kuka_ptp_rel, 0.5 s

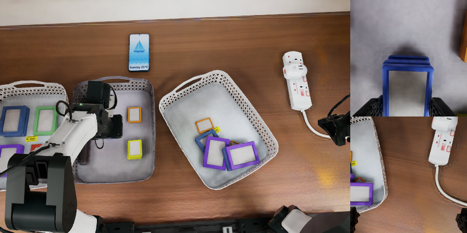R joints -48 77 80 -79 -33 -55, 241 -373 261, 53 23 -82, 24 -96 -11, 88. L joints -6 97 53 -36 -1 -6, 311 223 39, 18 0 -98, 1 -100 1, 38. Camera 16 28 905, 36 -1 -93, -4 -100 -1

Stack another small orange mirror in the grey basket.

L: PTP_REL {A1 -8.84, A2 -3.09, A3 11.76, A4 -15.03, A5 -0.82, A6 -11.16}
L: GRIP(54.6)
